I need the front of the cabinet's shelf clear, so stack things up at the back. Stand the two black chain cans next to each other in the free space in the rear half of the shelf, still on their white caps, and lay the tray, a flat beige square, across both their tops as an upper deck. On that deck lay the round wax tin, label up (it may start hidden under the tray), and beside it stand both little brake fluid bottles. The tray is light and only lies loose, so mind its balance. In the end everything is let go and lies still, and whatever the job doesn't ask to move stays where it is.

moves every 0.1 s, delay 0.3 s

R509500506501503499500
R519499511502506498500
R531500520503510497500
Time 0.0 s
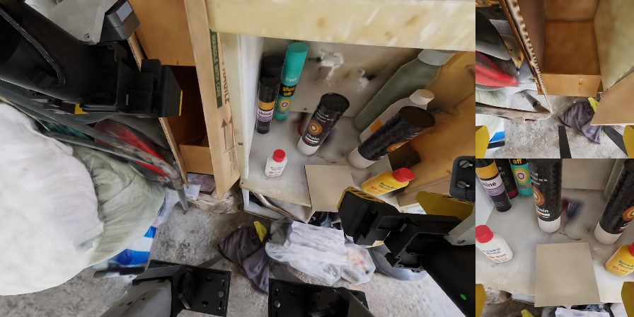C561 R555558269510553584599499489093 L462540300506588546599499489093

R538501527504513498500
R539500528505513498500
R541499529507515497500
R542499531508515496500
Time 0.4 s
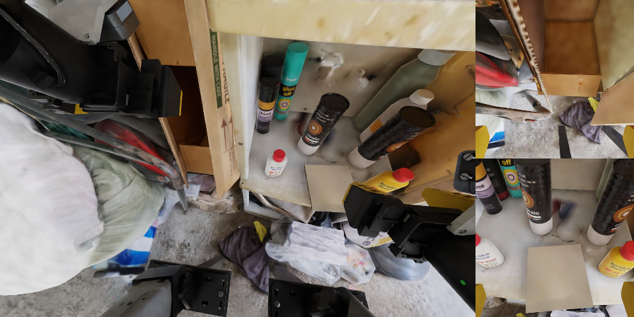C561 R561560273514554583599499484093 L462540300506588546599499489093

R540500531508515497500
R540501531508515497500
R538499529508515496500
R533498526508513496500
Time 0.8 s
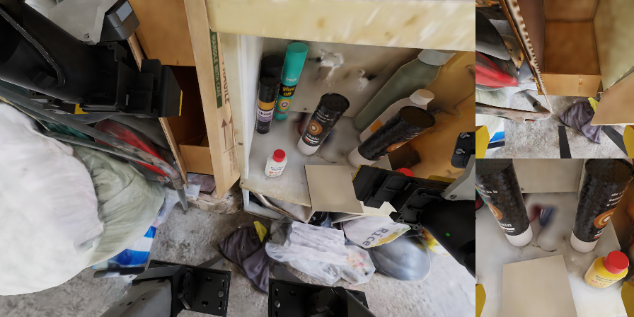C561 R572565282525553581596499471093 L462540300506588546599499489093

R527494521508511496500
R523494517508510496500
R519493515507509496500
R517496513506508497500
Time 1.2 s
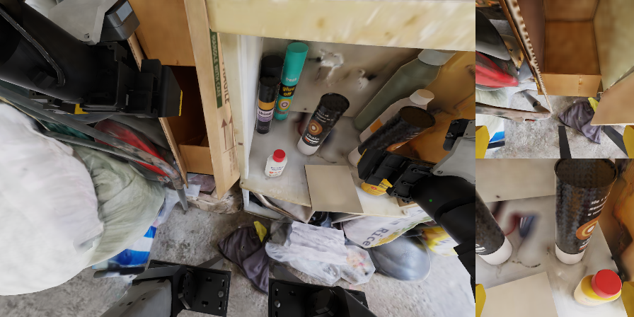C561 R580570288532553578593500463093 L462540300506588546599499489093

R515497511505507498500
R513497509505506498500
R510496508505505498500
R509497508505505499500
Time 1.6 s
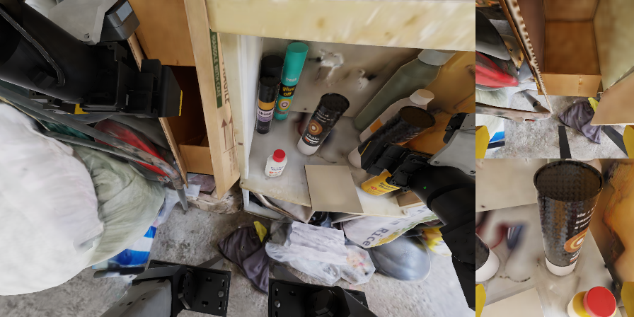C561 R584570292538551578590499457093 L462540300506588546599499489093

R509498508504505499500
R509499508504504499500
R507498507504504499500
R506496505504503499500
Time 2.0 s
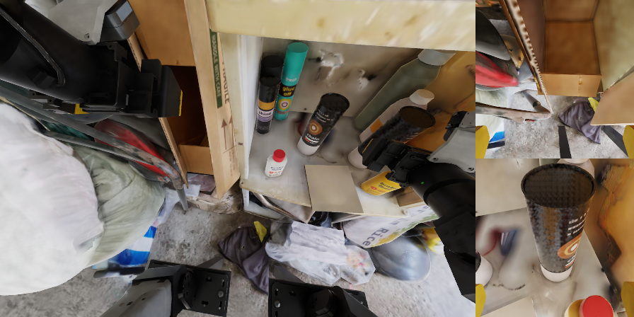C561 R586571293540550577589499455093 L462540300506588546599499489093

R504495504504503499500
R504495503503502499500
R503496503503502499500
R503496503503502499500
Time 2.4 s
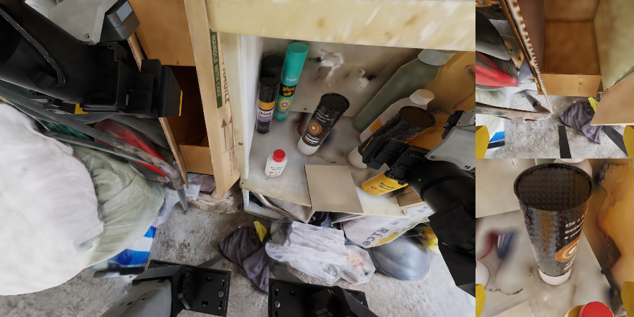C561 R587572294541549577589499454093 L462540300506588546599499489093

R503496503503502499500
R503496503503502499500
R503496503503502499500
R503496503503502499500
R502497502
R502498501
hold
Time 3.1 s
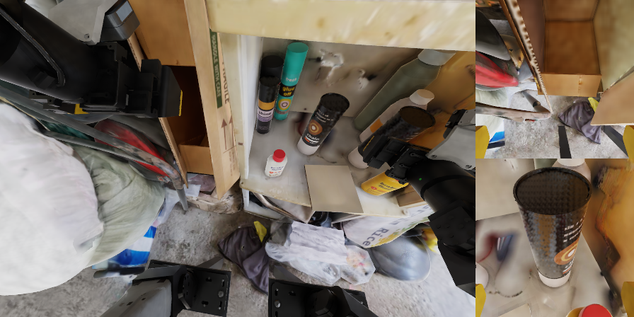C561 R587571294542548577588499453093 L462540300506588546599499489093

hold
hold
hold
hold
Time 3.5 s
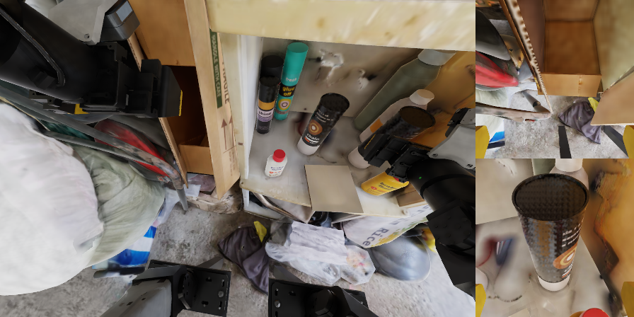C561 R587570295542547578588499452093 L462540300506588546599499489093

R504499507
R507497514
R513498526
R518492537503500498500
R518484535505500497500
R518481534506500496500
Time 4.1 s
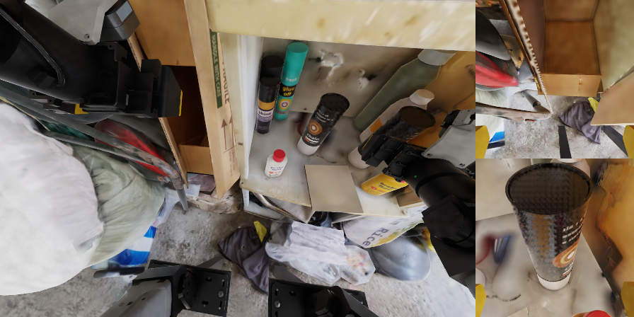C561 R588575297541551576588500452093 L462540300506588546599499489093

R518479532506500496500
R516481530505500497500
R513484524504500498500
R508484515503500498500
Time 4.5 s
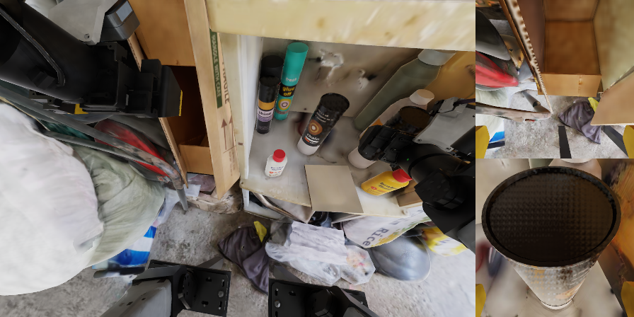C561 R594576308541551576588500452093 L462540300506588546599499489093

R506485510503500498500
R504485507503500498494
R503487507503500498494
R503487507503500498488
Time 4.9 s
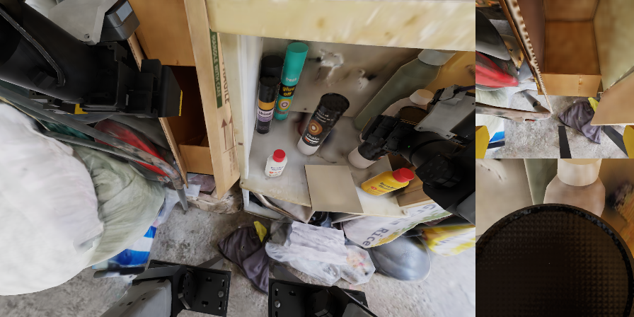C561 R596576311541550576588500452092 L462540300506588546599499489093

R503487507503500498488
R503487506502500498488
R503488506502500498488
R503489505502499498488
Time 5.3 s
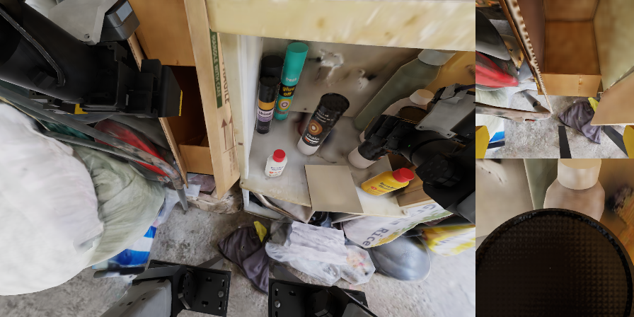C561 R596575311541549576588500452076 L462540300506588546599499489093

R502492504501499499488
R502492504501499499488
R502492504501499499488
R502492504501499499494
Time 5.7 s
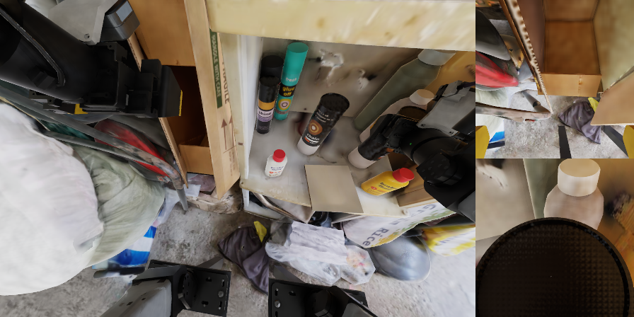C561 R596574311542549577588500452064 L462540300506588546599499489093

R502492504501499499494
R503478504503499498494
R503465504506499496504
R500458511508498495500
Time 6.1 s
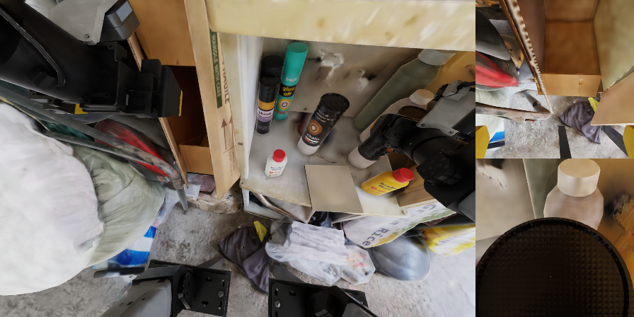C561 R596574312542549577588500452064 L462540300506588546599499489093

R497452518510496493500
R490455530510493493500
R483462538509491494500
R485473534507492496500
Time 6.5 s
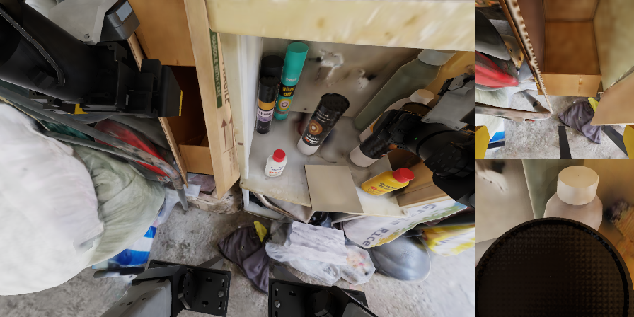C561 R596570313541549577588500453064 L462540300506588546599499489093

R486480533507492496500
R489479534508492496500
R492483530509494495500
R495486525510495495500
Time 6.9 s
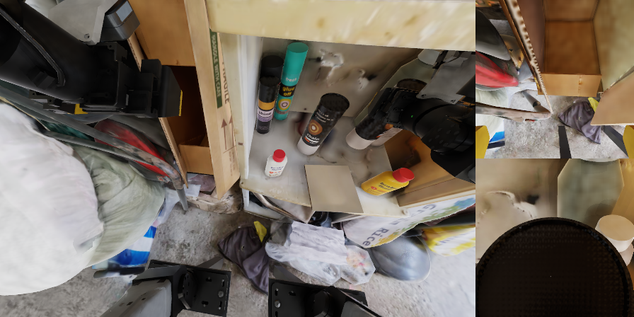C561 R591566324535546582592500461064 L462540300506588546599499489093

R499488516509497495500
R502488512509498495500
R500496506506498497500
R498503502502498499500
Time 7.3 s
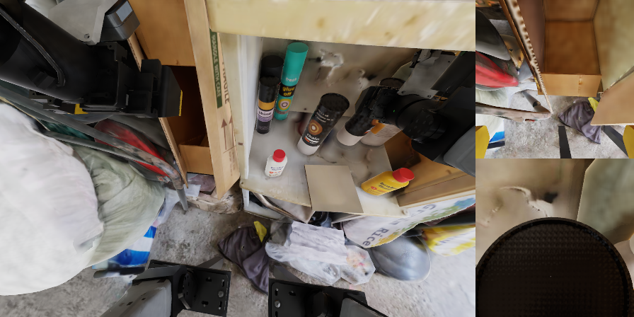C561 R589569330532547582593500464064 L462540300506588546599499489093

R496509499500498500500
R496514497498498501500
R496511497499498500514
R496507498500498500514
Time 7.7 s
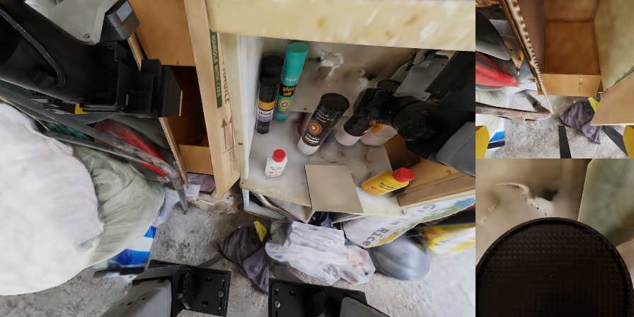C561 R589572330532548582593500464064 L462540300506588546599499489093

R496504498501498499509
R495506497
R495507496
R495509496
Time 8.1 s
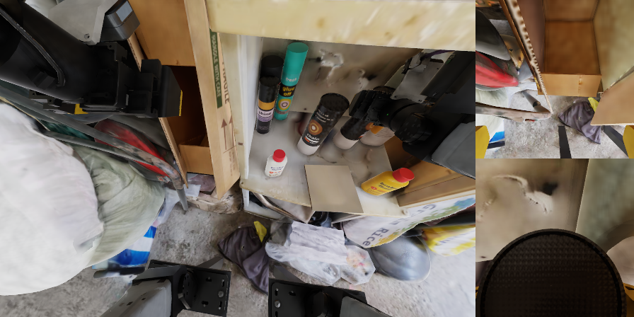C561 R590572331532547582593500464076 L462540300506588546599499489093

R492509488497498501500
R489508480496498502500
R485507466496497502500
R482503454496497502500
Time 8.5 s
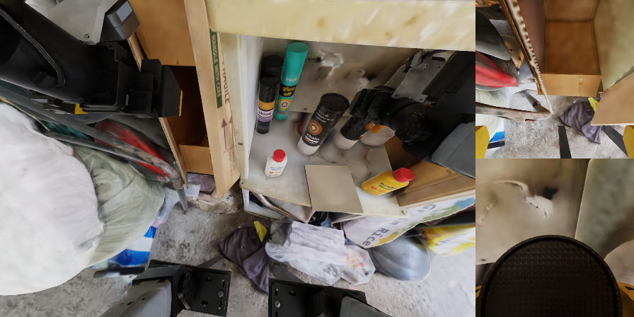C561 R590572331532547582593500464076 L462540300506588546599499489093

R483501460497497501500
R485504458496500499506
R485512455494503498506
R485518451492504498500
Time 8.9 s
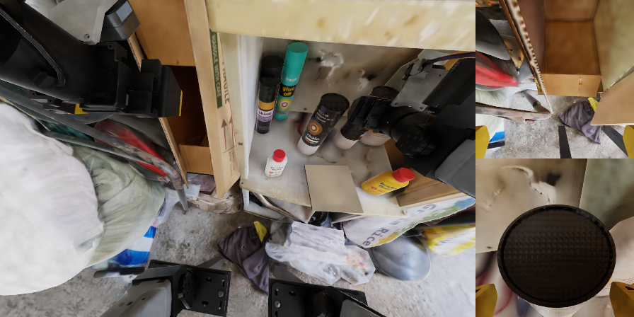C561 R586570322531547583593501465076 L462540300506588546599499489093

R479516453494506498508
R474515457495507498508
R473517464496507499500
R470514475499508499500
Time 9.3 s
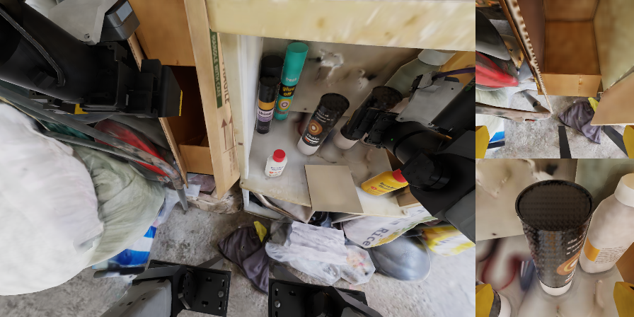C561 R582570311535546582592499462086 L462540300506588546599499489093

R468512483502509499500
R473512487502508500500
R476510492503509500500
R480507497505510500500
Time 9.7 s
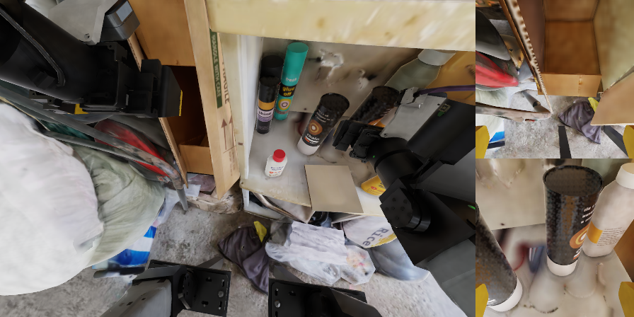C561 R569571306537544582592496461089 L462540300506588546599499489093

R478508499505509500500
R485510498503508500500
R492512497502509500500
R495511496501508500500
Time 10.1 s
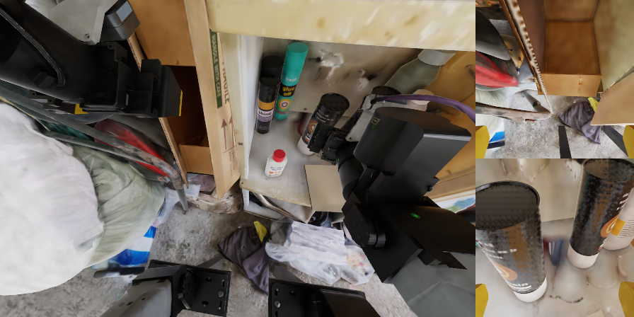C561 R557571307538541583591498459089 L462540300506588546599499489093

R493511496501506499500
R495510496501506499500
R496510496500505499500
R498510495500505500500
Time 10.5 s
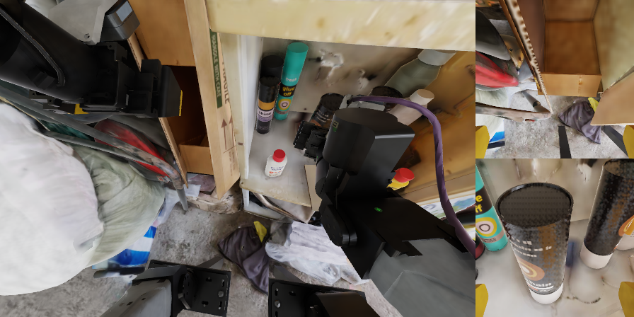C561 R552571309541538583590499456089 L462540300506588546599499489093

R498509495500504500500
R498508495500504500500
R497509496500504499500
R499509495499504499500
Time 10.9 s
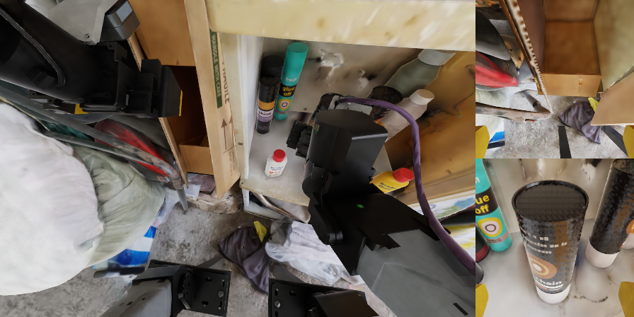C561 R550572310542537583589499455089 L462540300506588546599499489093

R502508495499503499500
R505506494499503499500
R505506495499503499500
R505507494499503499500
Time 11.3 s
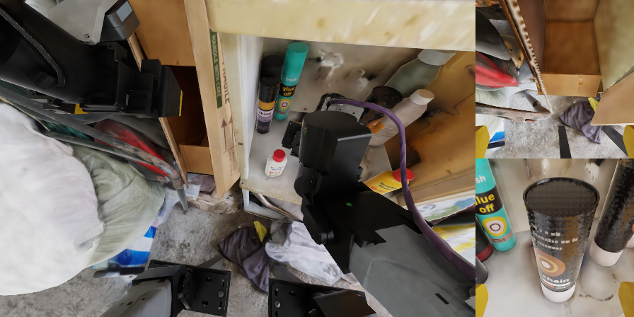C561 R548572310543537583589499455089 L462540300506588546599499489093

R505507494499503499500
R504507494
R504507494
R504508494
R504508494
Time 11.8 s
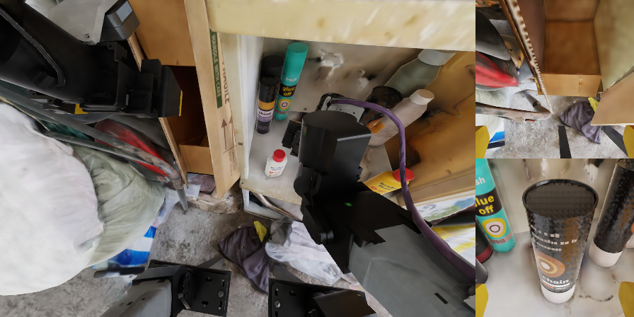C561 R548572310543536583589499454089 L462540300506588546599499489093

R504508494
R504508494
R504508494
R503508494
R502507495
R501505497
R501504498
R500504498
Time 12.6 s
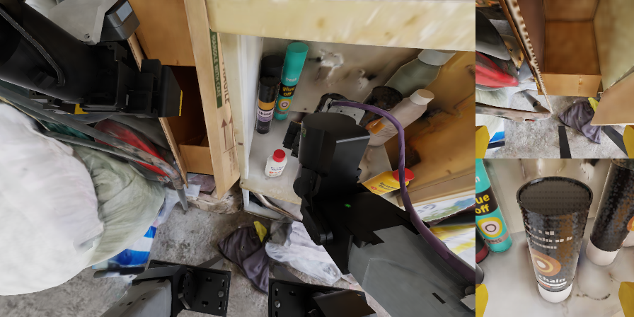C561 R549573309545536582588499452089 L462540300506588546599499489093

R500504498
R500504498
R500504498
R500504498
R500504498
R500503498
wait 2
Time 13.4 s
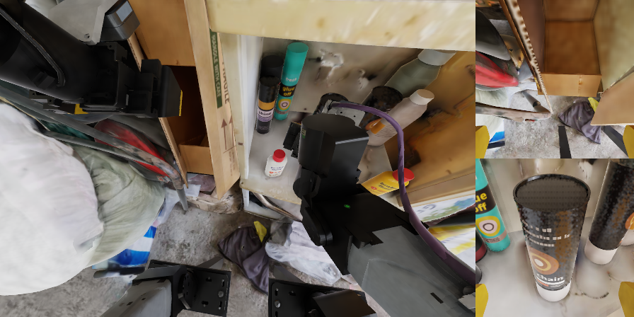C561 R549574309545537581588498452089 L462540300506588546599499489093

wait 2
R501498508501498501500
R502497517501496501500
R508498530502495501500
R513497541503494501500
R511489540505494501500
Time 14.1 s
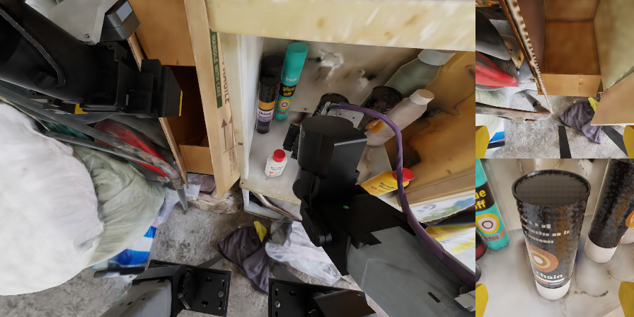C561 R549575309545537581588498452090 L462540300506588546599499489093

R509483539506494500500
R508481539506494499500
R509484535504495499500
R508487528503495499500
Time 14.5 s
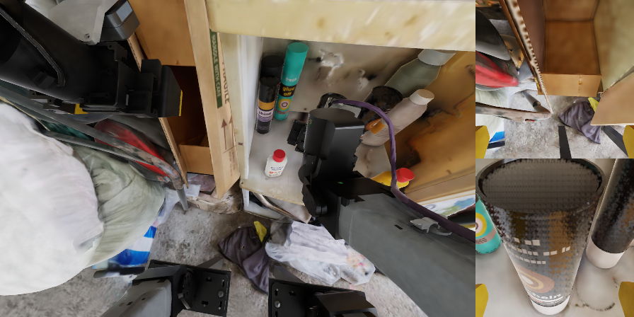C561 R554579317544540580588499452090 L462540300506588546599499489093

R503488519503495499500
R501488514503496499500
R499488512503496499494
R499488511502496499494
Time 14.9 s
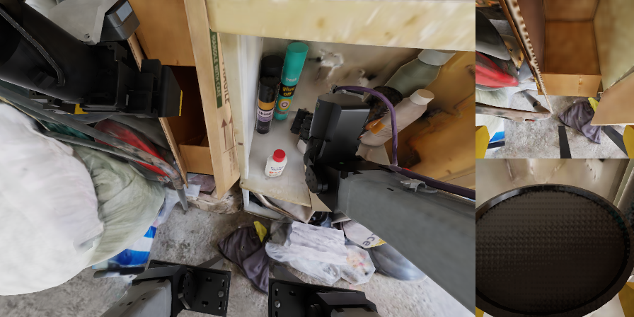C561 R557578324544539581588500452090 L462540300506588546599499489093

R499488511502496499488
R499488511502496499488
R500489511502496499488
R500489511502496499488
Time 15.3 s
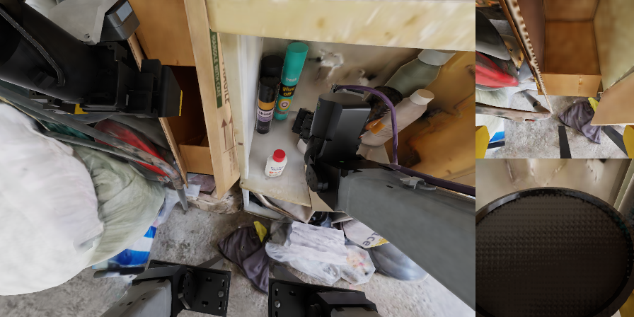C561 R557578324544538581588500453080 L462540300506588546599499489093

R500491508502497499488
R500494506501498499488
R499495506501498499488
R499495506501498499494
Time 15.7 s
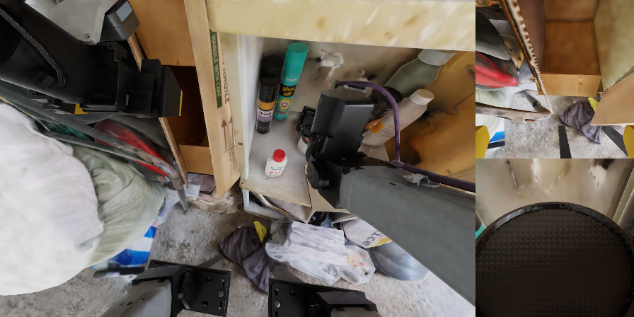C561 R557577325543537582589500454063 L462540300506588546599499489093

R499495506501498499494
R500482506503498499494
R501469507505499499504
R509462509507505499500
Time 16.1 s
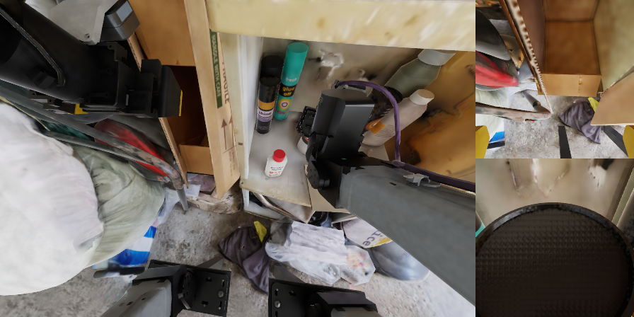C561 R557577325543537582589500454063 L462540300506588546599499489093

R517455511510511499500
R527457515511519500500
R535464518510525500500
R537476518508526500500
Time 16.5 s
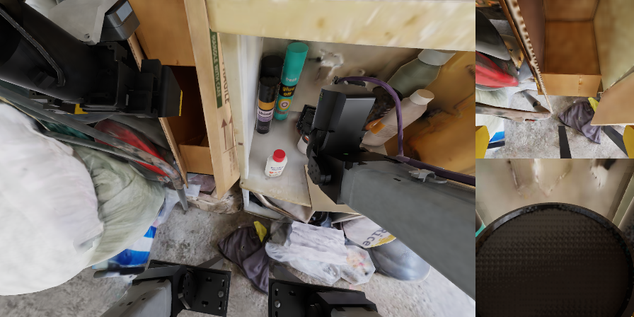C561 R557574327544539581588499453063 L462540300506588546599499489093

R535485514506524500500
R528489509508518500500
R521489508510513500500
R515490505510509500500
